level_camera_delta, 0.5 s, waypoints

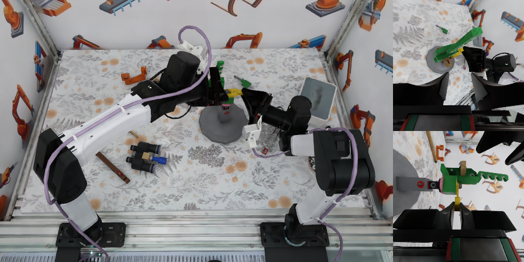R 157 764 576, -88 3 48, -3 -100 1, 14. L 61 697 518, 61 52 59, 78 -52 -35, 59. Camera 948, 1 87 50, 100 -1 0

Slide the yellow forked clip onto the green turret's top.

R482501492500491500486 L500500500500500500501
